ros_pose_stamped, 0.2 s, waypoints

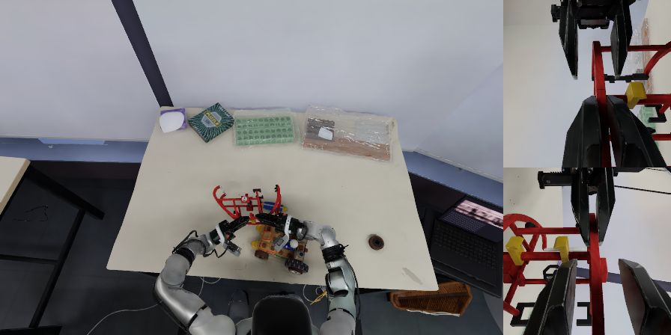R 340 51 178, 23 97 -11, -10 13 99, 31. L 337 89 170, 50 -85 17, 9 -14 -99, 7. Camera 71 60 1021, 48 2 -88, 4 -100 0
right_pose: {position: {x: 0.3402, y: 0.0506, z: 0.1777}, orientation: {x: 0.040, y: 0.742, z: 0.658, w: 0.119}}
right_gripper: {position: 0.0314}
left_pose: {position: {x: 0.3368, y: 0.0891, z: 0.1697}, orientation: {x: -0.167, y: 0.623, z: -0.736, w: 0.205}}
left_gripper: {position: 0.0066}

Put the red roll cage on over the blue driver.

right_pose: {position: {x: 0.3412, y: 0.0516, z: 0.1757}, orientation: {x: 0.043, y: 0.743, z: 0.657, w: 0.119}}
right_gripper: {position: 0.0310}
left_pose: {position: {x: 0.3368, y: 0.0891, z: 0.1696}, orientation: {x: -0.168, y: 0.623, z: -0.736, w: 0.205}}
left_gripper: {position: 0.0000}
